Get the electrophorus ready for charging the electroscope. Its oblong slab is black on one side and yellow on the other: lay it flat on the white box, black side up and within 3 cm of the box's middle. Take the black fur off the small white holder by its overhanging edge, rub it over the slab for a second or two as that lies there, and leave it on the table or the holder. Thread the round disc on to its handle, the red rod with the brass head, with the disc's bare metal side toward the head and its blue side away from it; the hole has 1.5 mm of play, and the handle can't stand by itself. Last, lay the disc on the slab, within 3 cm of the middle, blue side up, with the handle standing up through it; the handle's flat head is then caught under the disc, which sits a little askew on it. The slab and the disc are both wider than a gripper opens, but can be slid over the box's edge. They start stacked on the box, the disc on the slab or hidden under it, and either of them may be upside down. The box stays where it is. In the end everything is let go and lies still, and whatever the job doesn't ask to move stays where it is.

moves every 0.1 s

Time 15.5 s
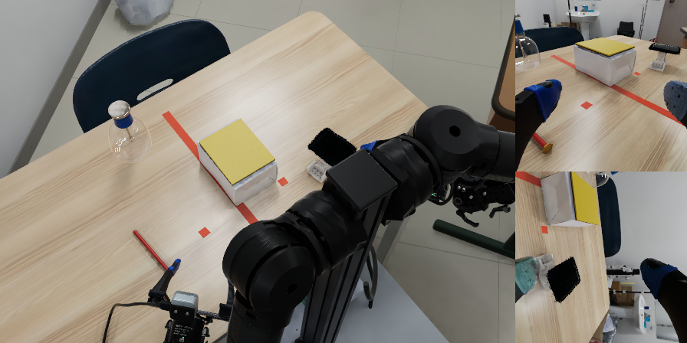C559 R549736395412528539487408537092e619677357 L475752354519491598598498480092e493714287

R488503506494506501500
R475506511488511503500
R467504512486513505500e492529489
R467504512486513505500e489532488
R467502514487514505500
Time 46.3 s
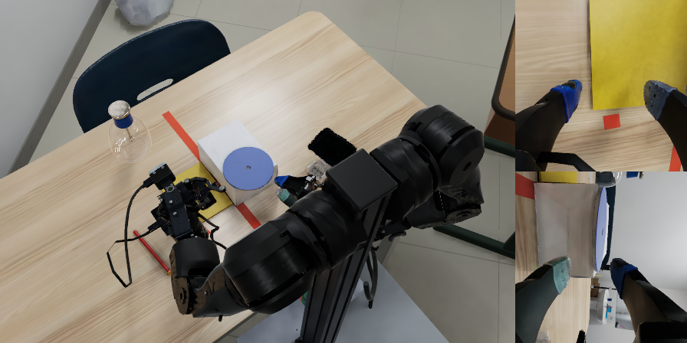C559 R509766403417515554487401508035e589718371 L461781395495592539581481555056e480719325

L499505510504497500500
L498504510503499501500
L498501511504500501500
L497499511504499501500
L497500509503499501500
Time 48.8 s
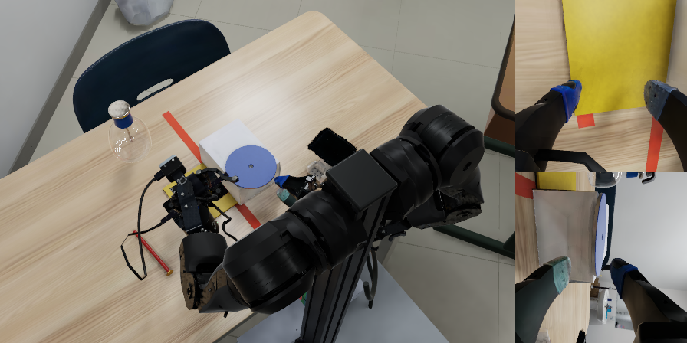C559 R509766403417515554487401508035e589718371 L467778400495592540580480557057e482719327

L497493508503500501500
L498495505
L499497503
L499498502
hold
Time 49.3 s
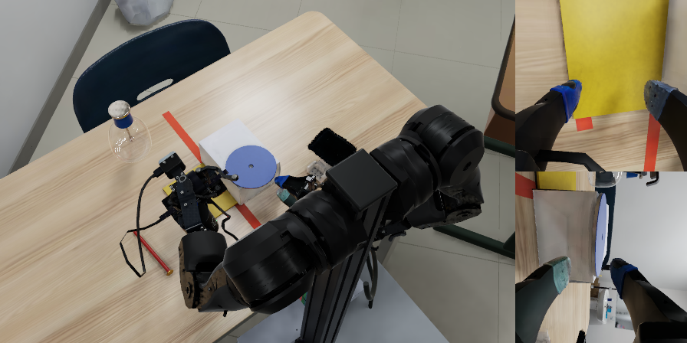C559 R509766403417515554487401508035e589718371 L466777401494591541580479556057e482719328

hold
hold
hold
L492496500501503507500
L485492501501507514500
L481490502501509517500
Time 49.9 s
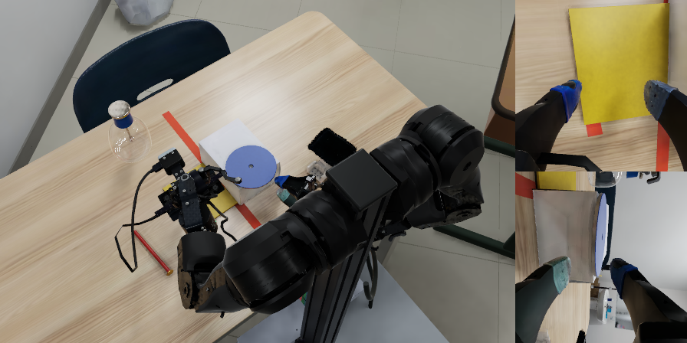C559 R509766403417515554487401508035e589718371 L463775402486589543585488551057e481719327

L480490502501509517500
L480490506502509517507
L481492509501509517507
L484496514501509517513
L485499516501509517510
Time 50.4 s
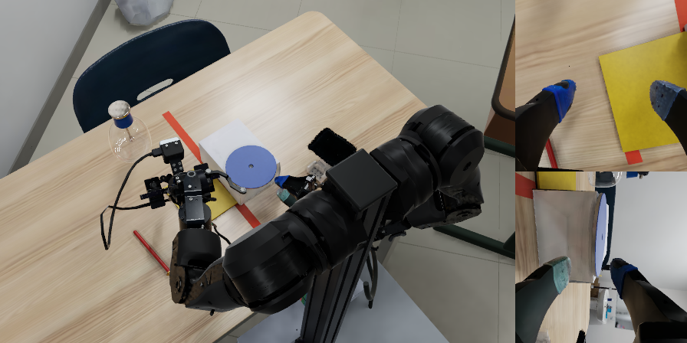C559 R509766403417515554487401508035e589718371 L453771407467580550592515537069e478717328

L489501517500509516514
L492500520501509516509
L491500521501509516513
L491500520501509516509
L492500519501508515508
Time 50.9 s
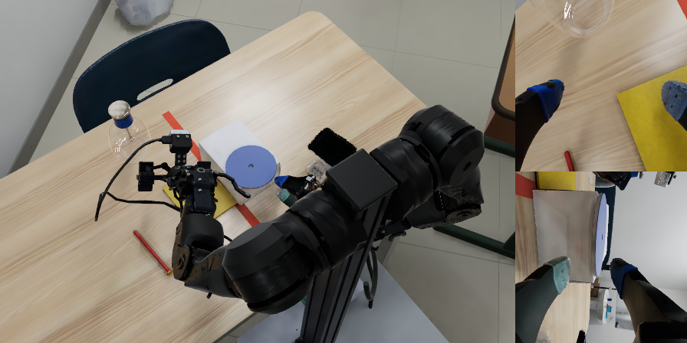C559 R509766403417515554487401508035e589718371 L448771415455568557589539525088e478715335

L494500516501507513500
L495500513500505510500
L497502510500503505500
L498504508
L500505507
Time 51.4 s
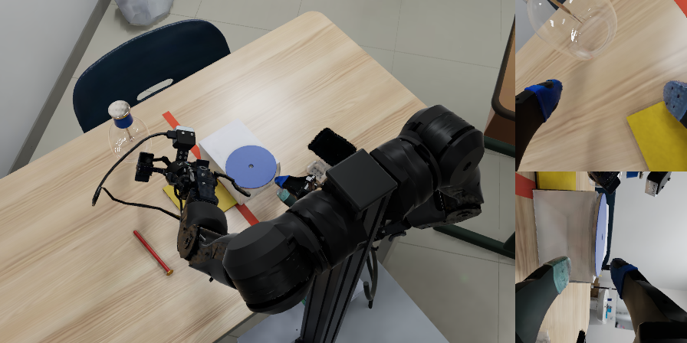C559 R509766403417515554487401508035e589718371 L445772421450561562584551518091e481713343

L500505506
L500505506
L500506504
L500504503
L502502502
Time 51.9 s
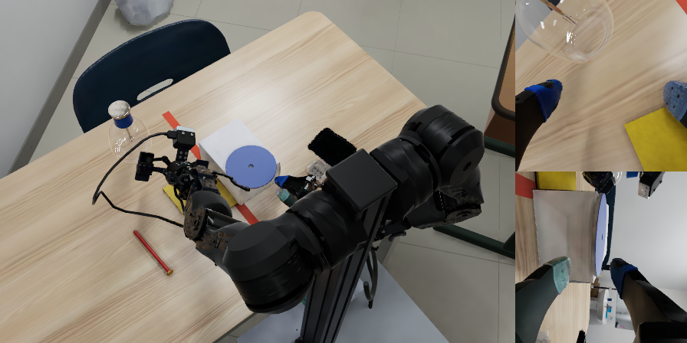C559 R509766403417515554487401508035e589718371 L444775423450561562584551517091e484710349

hold
hold
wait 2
L502505499499499500500
L504510498498499499500
L506510497
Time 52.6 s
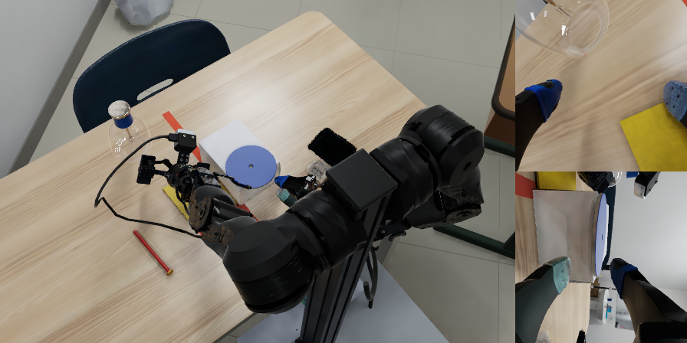C559 R509766403417515554487401508035e589718371 L445777422450562560584551517091e486708353

L506506499499500499500
L505508497498500499500
L505509494
L504507495
L503507495
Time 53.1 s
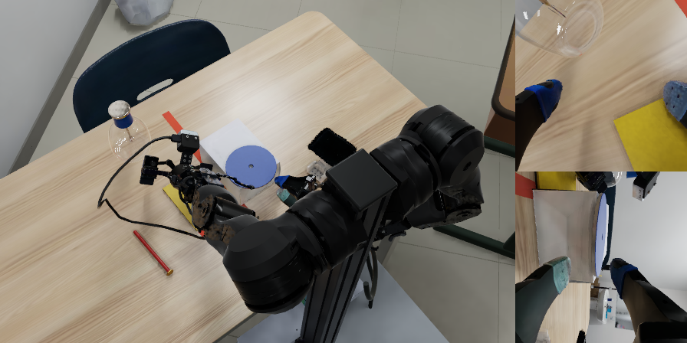C559 R509766403417515554487401508035e589718371 L446778422450562561584551517091e487708354

L503507495
L503507495
L503507495
L503507495
L503507495
L503506495
L503506496
L503506496
L503506496
L503506496498500498500
L503506496
L502506496
L503506496
L502506496
L502506496
L503506496
L504508494497501498500
L506510492497501497500
L508511488496500497500
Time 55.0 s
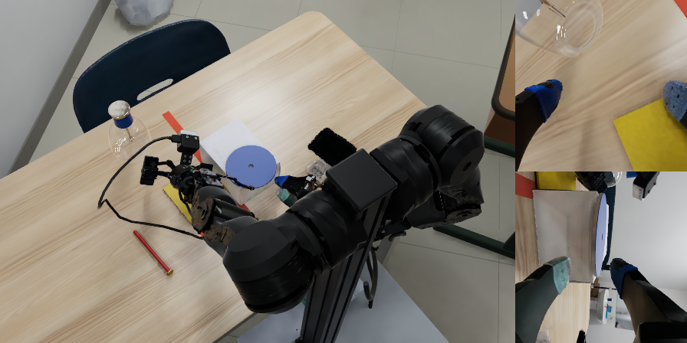C559 R509766403417515554487401508035e589718371 L447778422451562560585550518091e487709352

L510512486495500497500e491516474
L510512483495501496500
L509512481493500495500
L510512479492500495500
L510511478492500496500
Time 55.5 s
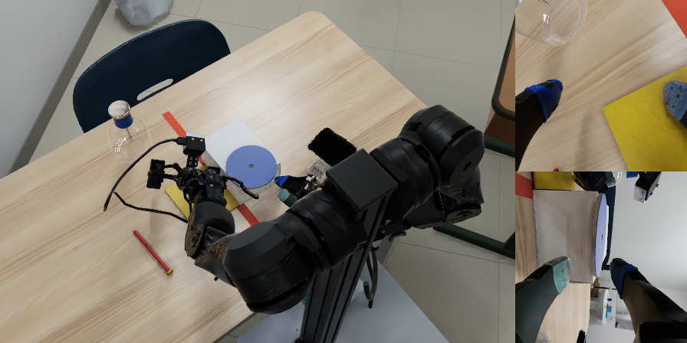C559 R509766403417515554487401508035e589718371 L452778418455568558588546515091e483714343

L511511476491500495500
L512511475490500495500
L513510473490500495500
L514509471490500495500
L514510470490500495500
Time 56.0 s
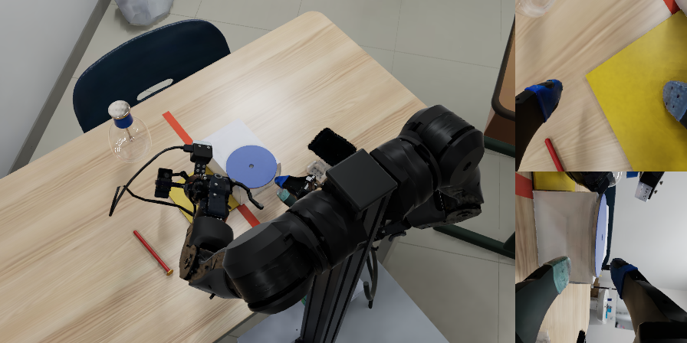C559 R509766403417515554487401508035e589718371 L458779411460576550591541510091e481717335

L514510471491499495500
L515509470492499495500
L516509470493500496500
L515509470494500497500
L515508471494500498500
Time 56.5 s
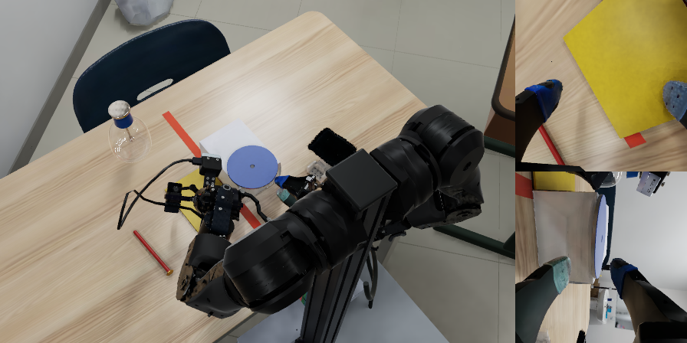C559 R509766403417515554487401508035e589718371 L465780400465583544593536507091e480718326

L514508472495500499500
L514508473496500499500
L505501485496500499500
L496494497496500500500
L491487505
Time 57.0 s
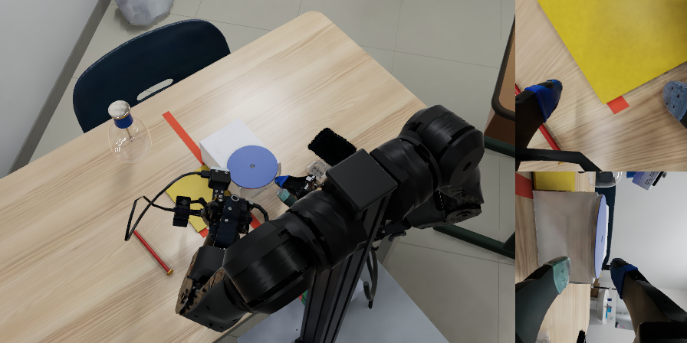C559 R509766403417515554487401508035e589718371 L470782391468587536594534503091e479719321

L487476515504499502500
L490479516506499502500
L492485513506500502500
L493489511505499502500
L493490511504499502500
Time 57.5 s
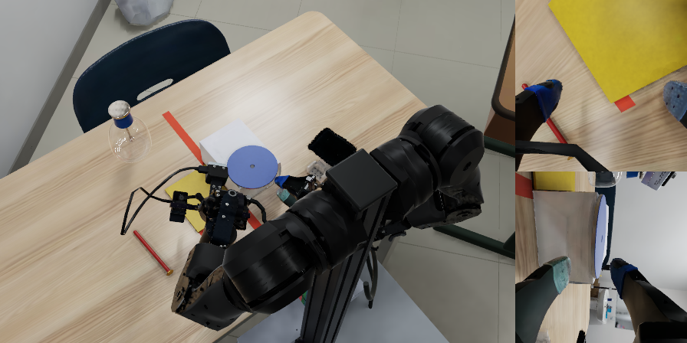C559 R509766403417515554487401508035e589718371 L469779392467587536594534503091e478718321

L494490511504499502500
L493489511505499502500
L495493508504500501500
L497495505
L498497502
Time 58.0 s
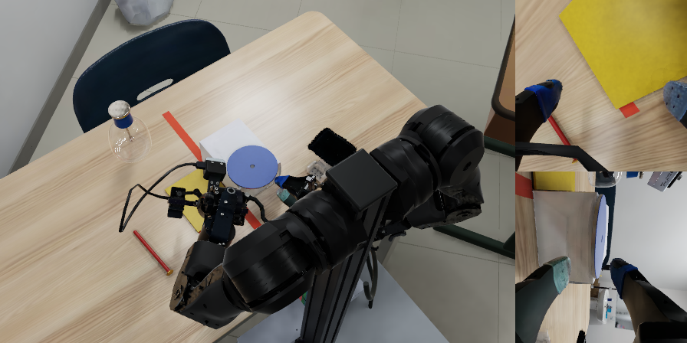C559 R509766403417515554487401508035e589718371 L467777394466586539594535504091e477718322

L499498501
hold
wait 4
L490498494503493498500
L480496489506485496500
L474497486506482495500
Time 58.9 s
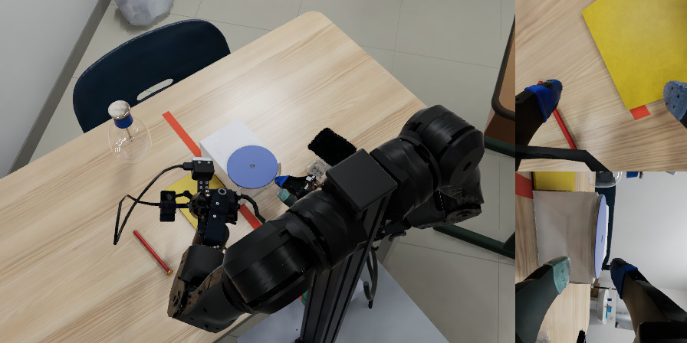C559 R509766403417515554487401508035e589718371 L462774393464584540593531520091e477718320

L476498488506483495500
L477499501507483495500
L480500511507483495500
L482502518507482495500
L485500524508483495500
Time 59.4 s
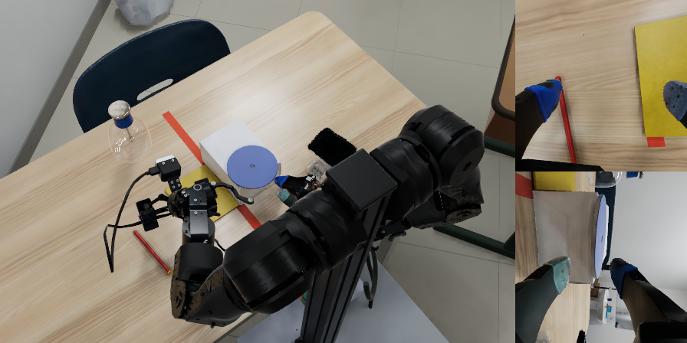C559 R509766403417515554487401508035e589718371 L449774396458582538584519551091e478718323

L486500525507483494500
L486500526508483494500
L485499527508483494500
L486500525507483494500
L490505522505490497500
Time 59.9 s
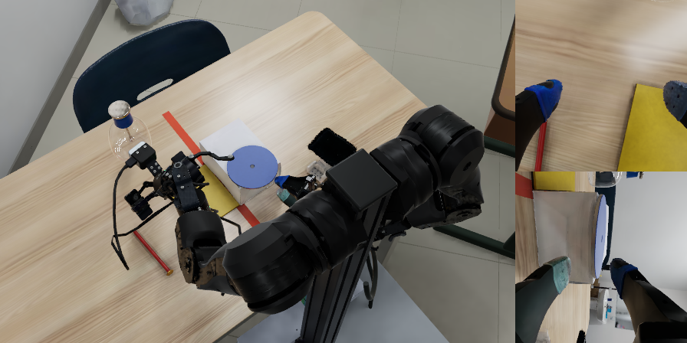C559 R509766403417515554487401508035e589718371 L440774406453581536566505575091e481715338

L494510520502498499500
L499515512
L500514507
L504513503
L506512500
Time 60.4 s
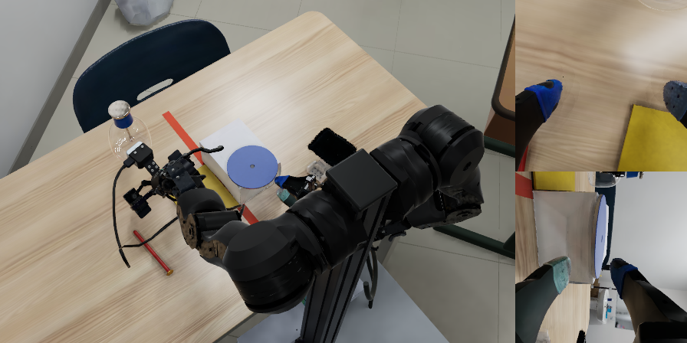C559 R509766403417515554487401508035e589718371 L438781410453580536565504576091e483709350

L507510497498501497500
L508509495497500496500
L507507496498500496500
L507508495498501497500
L507508496
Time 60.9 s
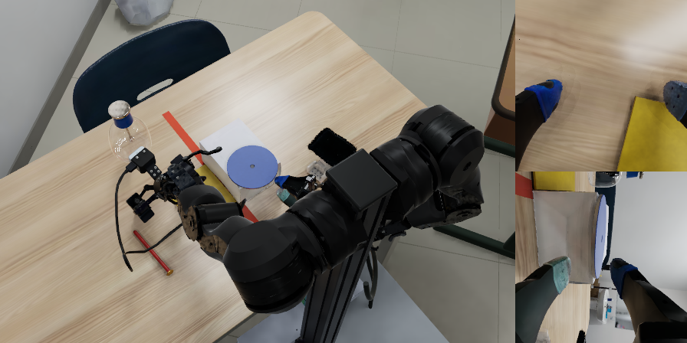C559 R509766403417515554487401508035e589718371 L440783408456583534565503576091e483707352

L506509494
L508510493498500498500
L509510492497500496500
L510508491495500494500
L511509489494501492500
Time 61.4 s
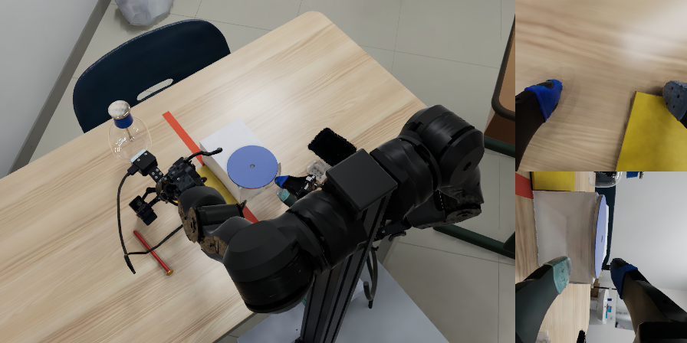C559 R509766403417515554487401508035e589718371 L442785407460586532565502576091e483708352

L511509487493501492500
L509508484492500492500
L510508484492500493500
L509508484493501494500
L509508484494501495500
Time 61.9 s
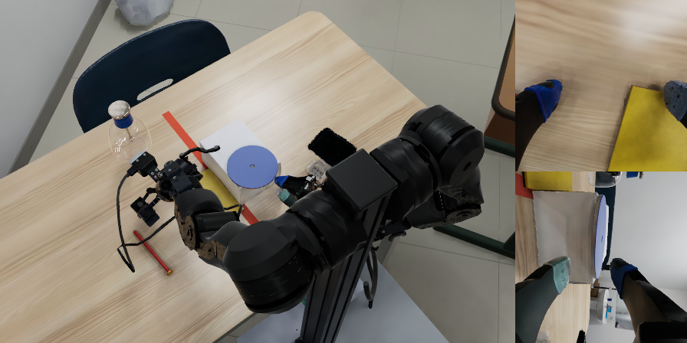C559 R509766403417515554487401508035e589718371 L445785404470592526565500576091e482710349

L508509484495500496500
L508509484495500496500
L509509483494501496500
L509509484494501496500
L507509486495500497500
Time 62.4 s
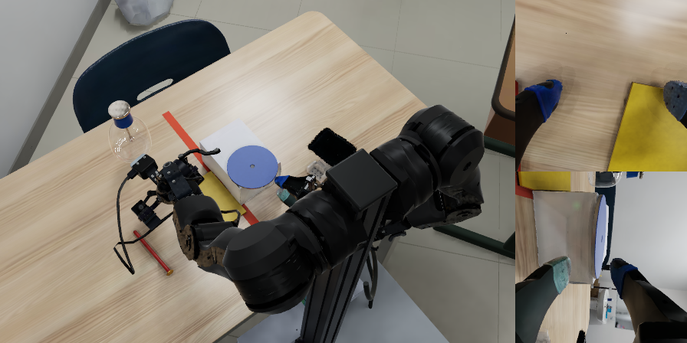C559 R509766403417515554487401508035e589718371 L447785402474593524566499575091e481712346

L506509488496500498500
L505509489496500499500
L505509489496500499500
L505509489496500498500
L505509489496500498500
L505509489496500499500
L505509490496500499500
L505508490496500498500
L505509490496500498500
L505509490497500498500
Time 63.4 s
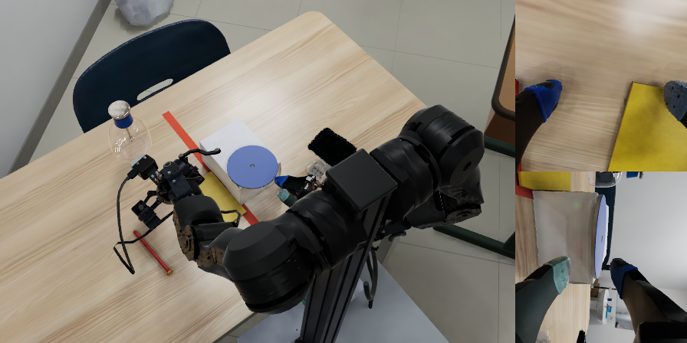C559 R509766403417515554487401508035e589718371 L447785402474594524566500575091e481712346

L505509490497500498500
L505509490497500498500
L505509490497500498500
L505509490497500498500
L505508490497500498500
L502503498499503502500
L500497507502506505500
L505497515502509504500
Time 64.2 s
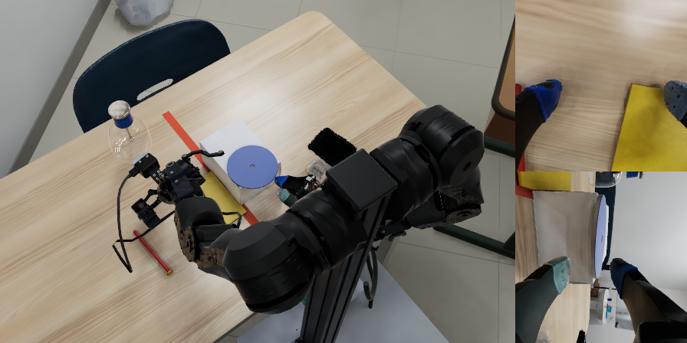C559 R509766403417515554487401508035e589718371 L447785403471592525569502572091e482712346

L510497521502512502500
L514497523502512501500
L517498523504511501500
L515499517503508500500
L511500510502505500500
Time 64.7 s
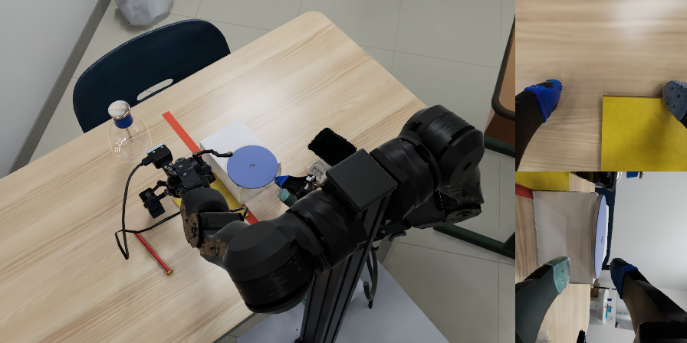C559 R509766403417515554487401508035e589718371 L451786409473591531579503561091e483710350

L508500504500504499500
L509502499499504497500
L512503494497504495500
L512503490495503495500
L513503486494503495500
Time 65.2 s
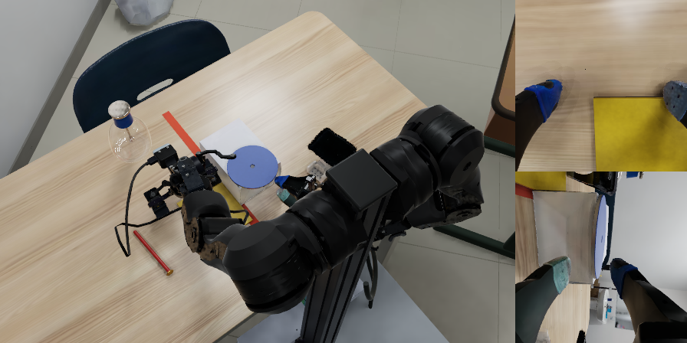C559 R509766403417515554487401508035e589718371 L456786407479594528583502556091e483712347

L514502483494503495500
L513502481494504495500
L513501480494505495500e491506481
L513501479495506496500e491506479
L512501478496506498500
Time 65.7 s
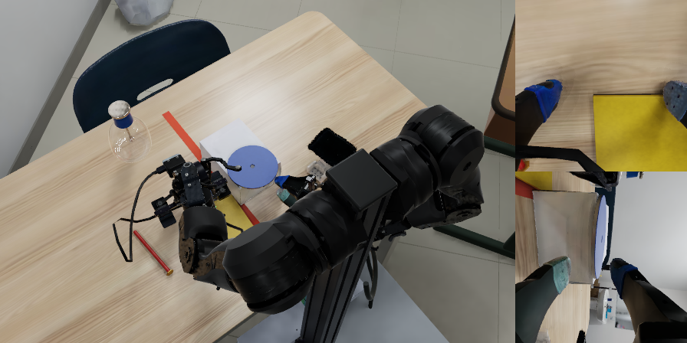C559 R509766403417515554487401508035e589718371 L463786398488597519587501550091e481715339

L512501477496505498500
L513501477496506498500
L512501477497506499500
L511501478499505499500
L505497492500503500500
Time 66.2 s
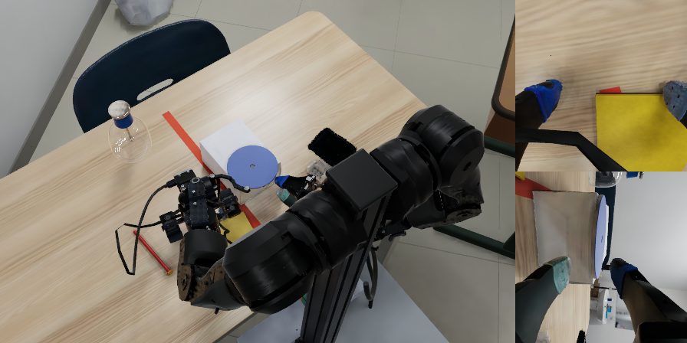C559 R509766403417515554487401508035e589718371 L469786388492598515590500543091e480718329

L498493506
L503494513500500500488
L506496516501499500488
L508496517502499500493
L506496513
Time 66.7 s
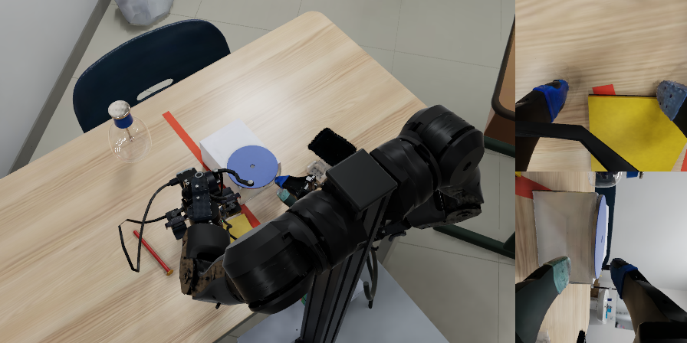C559 R509766403417515554487401508035e589718371 L471786389493599511589501545080e481718331

L506497512502500500487
L506497512502500500487
L506497512502500500493
L505497512502499500500
L506498512
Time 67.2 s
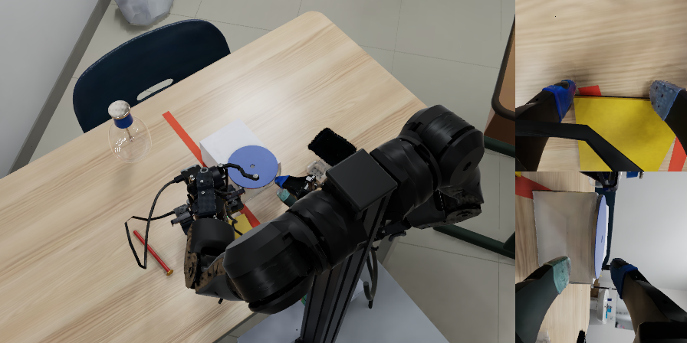C559 R509766403417515554487401508035e589718371 L473786391494599510588501547067e482718334

L506498511
L504498509
L502498507
L501498506
L501498506
L501498506
L501498506
L501498506
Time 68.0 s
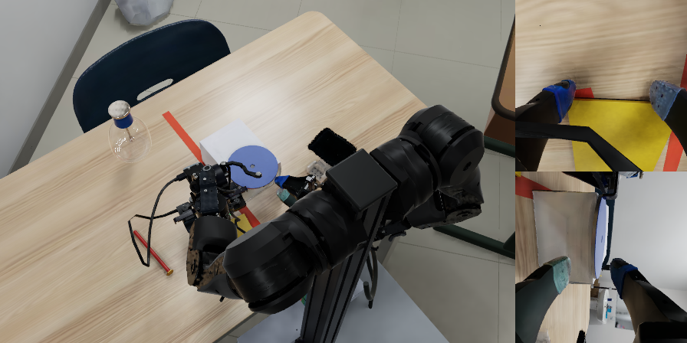C559 R509766403417515554487401508035e589718371 L475786392493599511588501547067e483718335

L500498505e496497502
L500498504e495497501
L498497503
L497497503
L498498503
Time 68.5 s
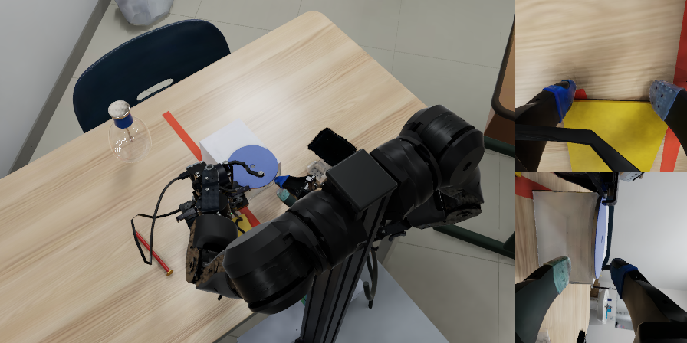C559 R509766403417515554487401508035e589718371 L476786393494599511589500546067e483718335

L498498502
L499498502
L499499501
hold
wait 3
L506501498
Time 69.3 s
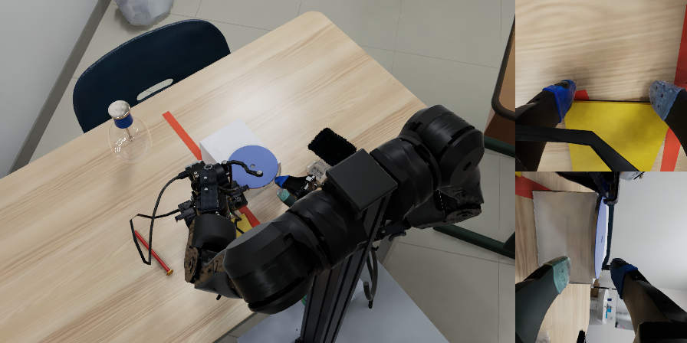C559 R509766403417515554487401508035e589718371 L475786393494599512588500547067e482717335

L511502496500501500500
L513503489
L510504483499503500500
L509504479499504500500
L507503478499504500500
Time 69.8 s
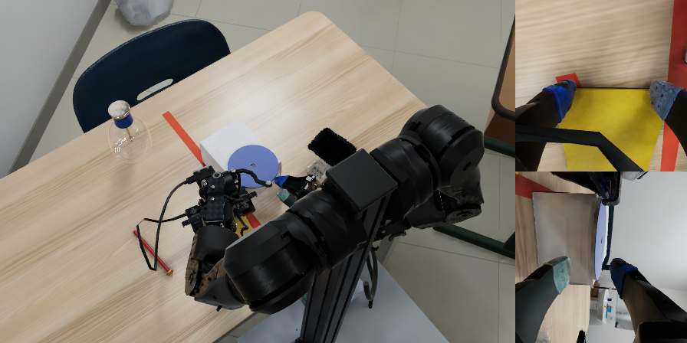C559 R509766403417515554487401508035e589718371 L480785389494599515590499543067e482719329

L507504472498505499500
L508505468497506499500
L509506464496506500500
L510507462496506500500
L510507461496505499500
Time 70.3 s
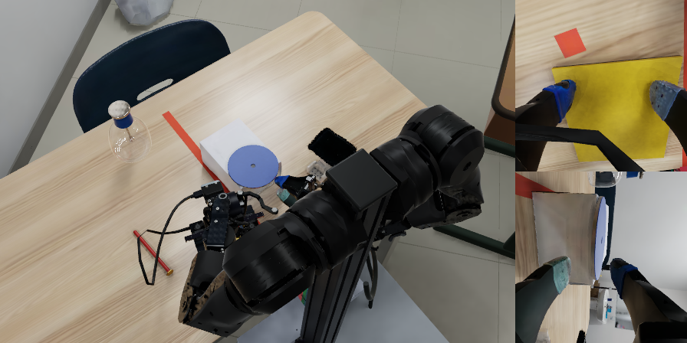C559 R509766403417515554487401508035e589718371 L482785379494598517594500534067e481720318

L509507461496503499500
L508507462496501498500
L507507464495500498500
L506507468495499498500
L506507471495499499500e507499482
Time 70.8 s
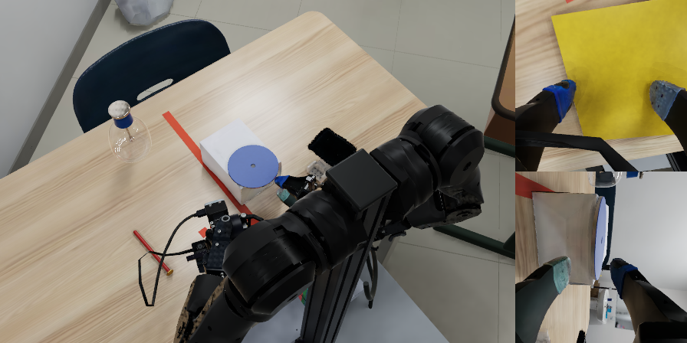C559 R509766403417515554487401508035e589718371 L484785368494598518595500532067e480718308

L505507476495500499500e508500486
L506507479495500498500
L503502488495500498500
L501497494495500498500
L496489494497503500500
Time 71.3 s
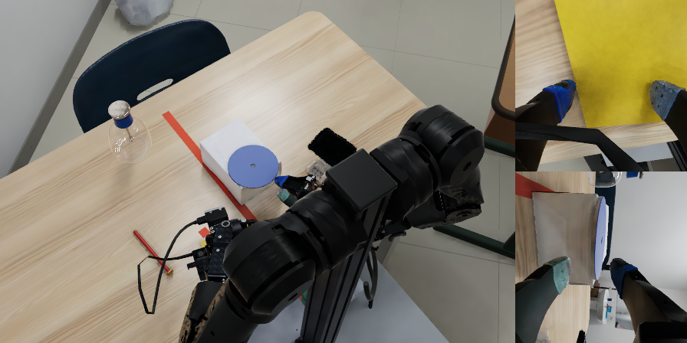C559 R509766403417515554487401508035e589718371 L485784364495599514595500532067e481718305

L491482494500505503500
L488479493501511507500
L488480491502515510500
L491482486503516511500
L494484482503516512500
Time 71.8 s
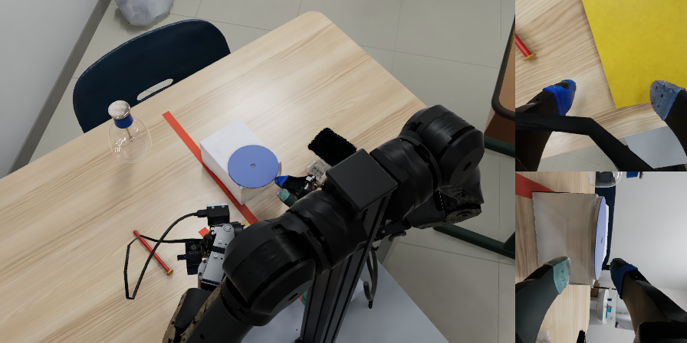C559 R509766403417515554487401508035e589718371 L480774361485597520598513512067e475712299

L501490476502516511495
L505495474502516511495
L508499472501516510494
L510501472501516510500
L510501473502515510494
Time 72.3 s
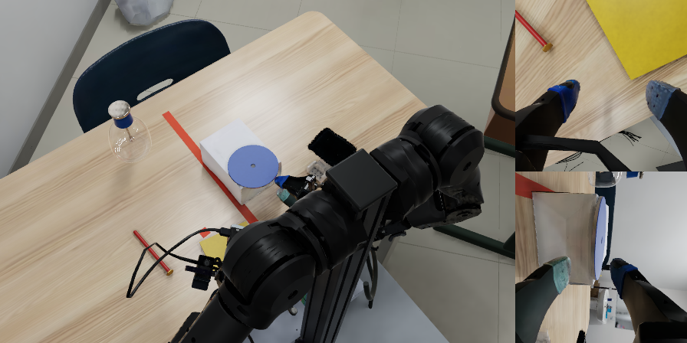C559 R509766403417515554487401508035e589718371 L482771351472590533593533487059e473704289

L511501472502515510495e505486480
L511501472501515510494e507487481
L513502471501514509500
L512502472501514509494
L511503470500514510495
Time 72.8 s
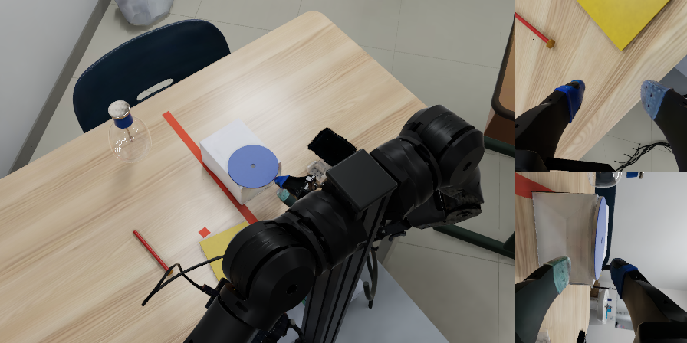C559 R509766403417515554487401508035e589718371 L486771341466583545581550469051e474699282

L510502471501513511500
L511503472501513510500e511491486
L511503472501514510500e513491485
L511503471501512510500
L514505472501512510500
